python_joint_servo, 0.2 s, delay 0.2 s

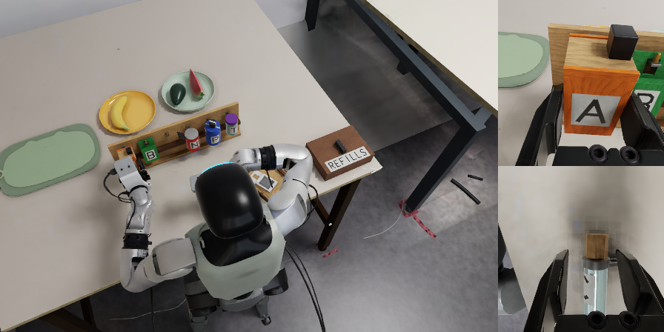R joints -61 -45 60 -26 72 72 6, 210 -20 40, 4 40 -92, 99 -16 -3, 39. L joints -13 38 -11 -18 -46 26 29, 390 183 124, 98 3 -17, 3 -100 1, 42. Camera -331 101 1104, 49 -21 -84, -38 -93 1
right.servo_j([-1.072, -0.779, 1.055, -0.462, 1.259, 1.257, 0.101])
right.gripper.move(0.039)
left.servo_j([-0.226, 0.670, -0.195, -0.308, -0.809, 0.458, 0.513])
left.gripper.move(0.042)

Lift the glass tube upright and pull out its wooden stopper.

right.servo_j([-1.029, -0.707, 1.128, -0.394, 1.159, 1.201, 0.078])
right.gripper.move(0.035)
left.servo_j([-0.269, 0.653, -0.216, -0.192, -0.771, 0.409, 0.456])
left.gripper.move(0.000)
